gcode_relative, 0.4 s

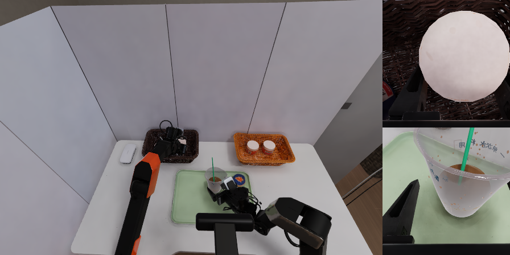R 329 -31 78, 80 50 -34, 53 -85 -1, 96. L 570 163 43, 61 -18 -77, -29 -96 0, 60. Camera -76 57 858, 70 4 -71, 4 -100 -2

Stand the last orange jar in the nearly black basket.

T1 G91 G1 X7.7 Y4.8 Z-3.0
T2 G91 G1 X1.6 Y-0.6 Z-7.7 A0.0 B0.0 C0.0 S49.1
